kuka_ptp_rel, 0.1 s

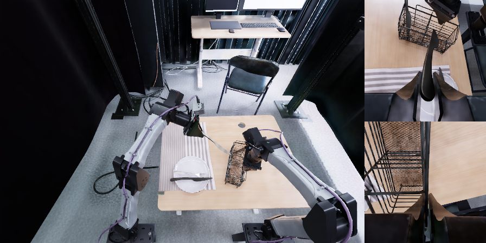R joints 15 84 68 -62 8 35, 258 -245 121, 23 -9 -97, -35 -94 0, 5. L joints -26 122 133 -66 62 40, 360 -18 283, -14 -91 -40, -98 7 20, 16. Camera -42 60 878, 62 1 -78, 0 -100 -2

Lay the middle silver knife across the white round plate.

R: GRIP(0.0)
L: PTP_REL {A1 0.34, A2 -0.66, A3 -1.15, A4 0.85, A5 0.28, A6 0.10}
L: GRIP(0.0)
